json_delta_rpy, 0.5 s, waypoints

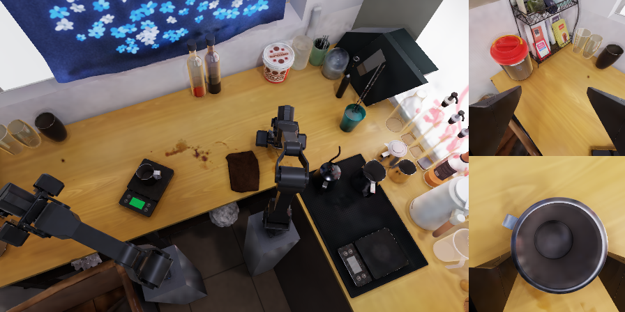R 297 -361 14, 30 -15 -94, -44 -90 0, 79. L 248 461 291, 55 56 -62, 71 -70 -1, 86. Camera -195 17 1143, 40 -15 -90, -36 -93 0

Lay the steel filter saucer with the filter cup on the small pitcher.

{"right": {"position": {"x": 0.0, "y": -0.3, "z": 0.4}, "rotation": {"roll": -0.4, "pitch": -0.4, "yaw": -0.1}, "grip": 0.75}, "left": {"position": {"x": 0.3, "y": -0.1, "z": -0.6}, "rotation": {"roll": -0.2, "pitch": 0.3, "yaw": -0.8}}}
